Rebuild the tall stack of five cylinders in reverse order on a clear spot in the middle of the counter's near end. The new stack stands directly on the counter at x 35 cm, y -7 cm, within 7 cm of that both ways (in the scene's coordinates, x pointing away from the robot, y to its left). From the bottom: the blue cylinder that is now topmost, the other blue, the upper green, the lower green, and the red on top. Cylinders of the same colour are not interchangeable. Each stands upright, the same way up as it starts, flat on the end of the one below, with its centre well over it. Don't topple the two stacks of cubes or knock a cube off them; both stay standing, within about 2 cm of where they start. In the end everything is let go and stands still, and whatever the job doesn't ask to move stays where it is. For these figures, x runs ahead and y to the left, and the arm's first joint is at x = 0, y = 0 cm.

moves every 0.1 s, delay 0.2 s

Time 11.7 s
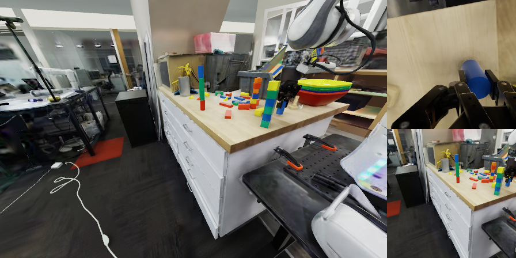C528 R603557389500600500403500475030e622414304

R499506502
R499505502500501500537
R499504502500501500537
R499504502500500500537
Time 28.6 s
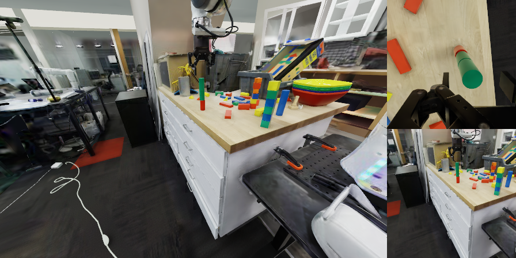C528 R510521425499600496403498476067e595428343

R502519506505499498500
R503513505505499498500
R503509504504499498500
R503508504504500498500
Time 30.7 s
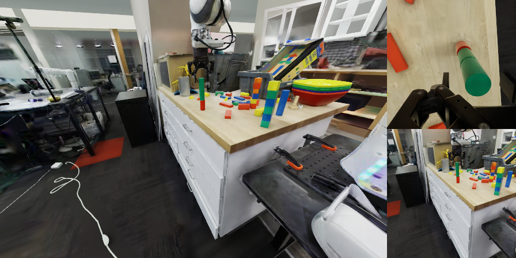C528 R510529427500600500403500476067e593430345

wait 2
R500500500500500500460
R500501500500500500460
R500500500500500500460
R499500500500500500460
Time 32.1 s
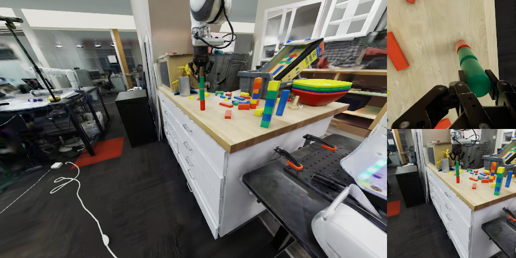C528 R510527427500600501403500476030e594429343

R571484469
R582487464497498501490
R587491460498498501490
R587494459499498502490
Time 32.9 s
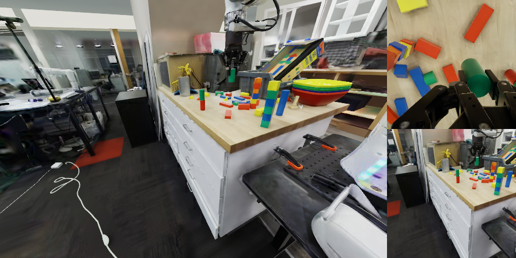C528 R551520413503600499403503477030e611416318

R580502462501497504490
R578503463502497504490
R571504466502498504490
R565504469502498504490
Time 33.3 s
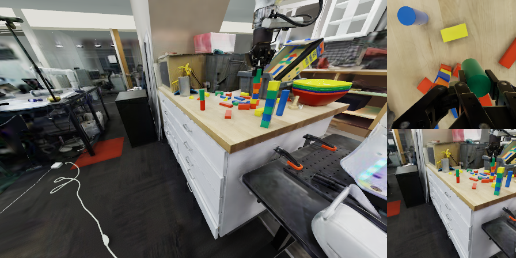C528 R577522402503600498403503477030e621414300

R553505476503497503490
R544506482503497502490
R529506490503497500490
R518506497503497500490
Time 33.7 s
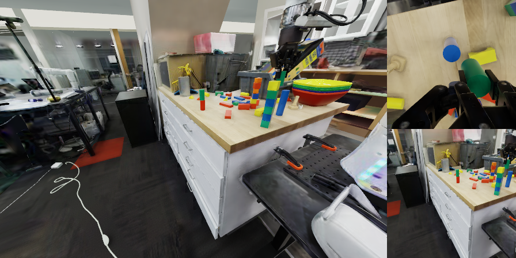C528 R597525392500600497402499478030e627416285

R509502502502496500490
R505499505502496500490
R504497507502497499490
R503495508502497499490
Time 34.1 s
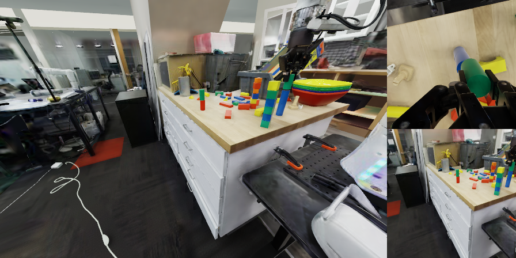C528 R602528388499600498403499478030e628418280

R503495508502497499490
R503495508502497499490
R503495507
R502495505
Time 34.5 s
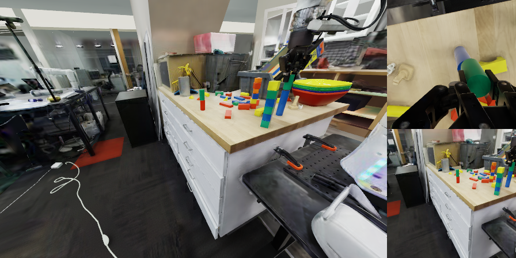C528 R602528388500600499403499477030e628418280

R501496504
R500497503
R499498502
hold
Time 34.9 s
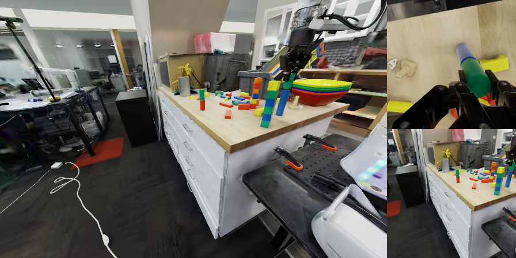C528 R603527390500600500403500475030e628418280

hold
hold
hold
hold
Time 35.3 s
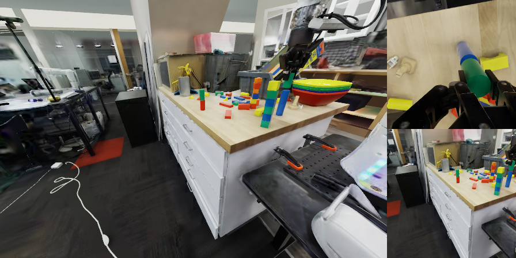C528 R603526390500600501403500474030e628418280

hold
R500504499
R500506498
R500506499
R500506499
R500505500
R500505500
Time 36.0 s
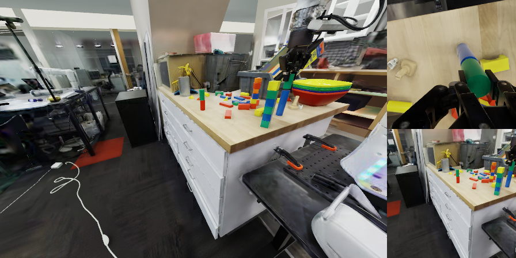C528 R603527390501600499403500475030e627418281

R500504500
R500504501
R499504501
R499504501
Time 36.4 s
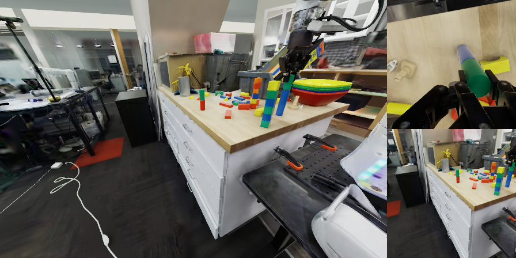C528 R603528390501600499403500475030e627417281

R499504501
R499504501
R499504501501501501537
R500504499501501501537
R500504499501501501537
R500502498500501501529
R500501498500501501520
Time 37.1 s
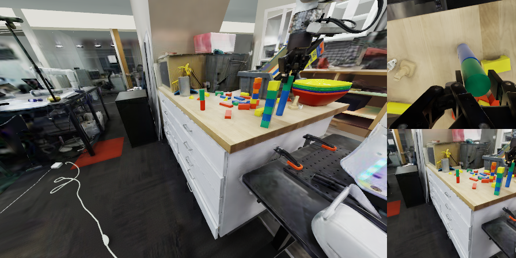C528 R603529390501600499403500475042e627417282

R499499499500501501511
hold
hold
hold
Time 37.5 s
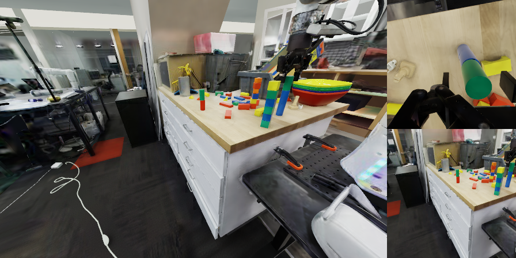C528 R603530390501600499403500475067e627417282

hold
hold
hold
hold
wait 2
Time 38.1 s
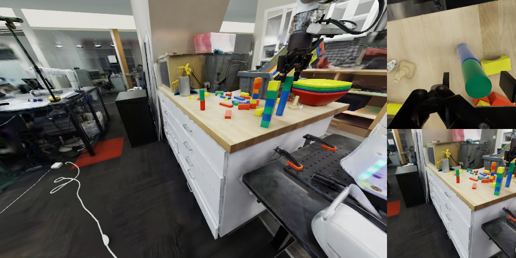C528 R603529390500600500403500476066e627417282

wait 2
R500495499
R500488499
R497471500
R495456501
R483445507
R472442511
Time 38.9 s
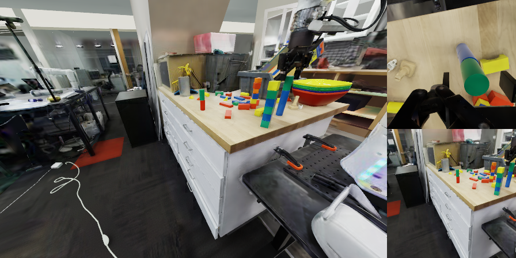C528 R603526390500600500403500476066e628418280

R451449519
R435457525
R421470532497499498500
R413481538496499498500
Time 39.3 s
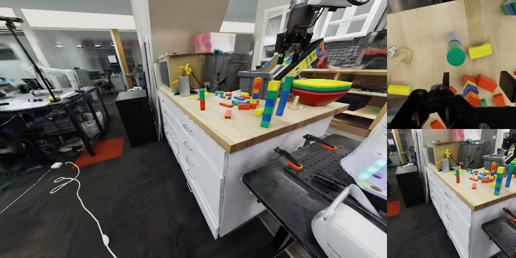C528 R595510392498600503403499476066e628419278

R408492542495499498500
R406499544494499498500
R405506546494500498500
R404510547495500498500
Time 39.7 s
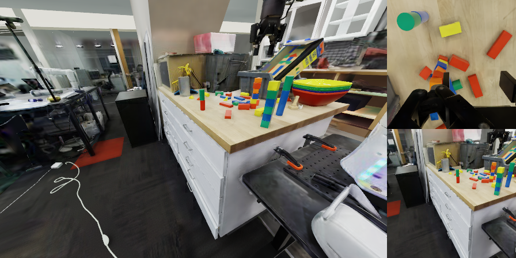C528 R571502400498600504403499475066e623415290

R405517547496500498500
R406522548497500498500
R411532548497499497500
R414540547498499498500
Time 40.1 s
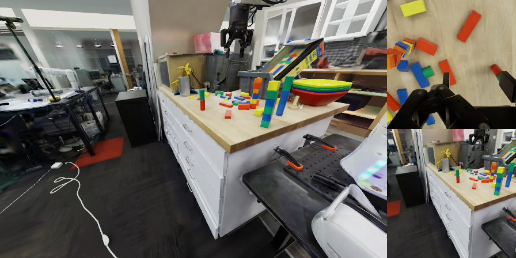C528 R544504410498600502403498476066e613415311

R426552543
R436561539
R454565531
R467566525
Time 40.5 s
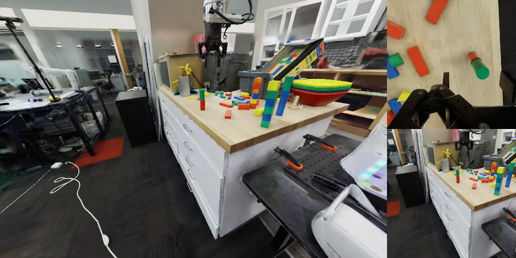C528 R521514419498600500403498475066e602421332

R479560518
R487553514
R491543511
R494536510
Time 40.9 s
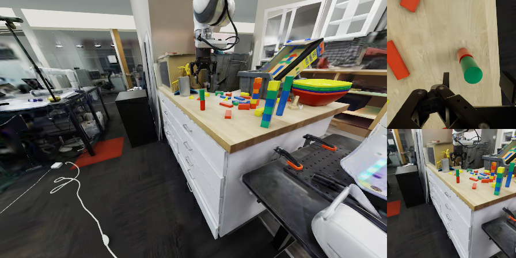C528 R512532424498600498403498476066e595428343

R496527508
R498522508
R499516507
R499512506
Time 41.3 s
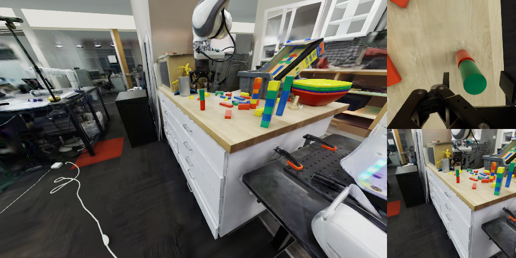C528 R511541425498600498403497476066e592432347

R499510506
R499509506
R500509506502500497500
R499508505
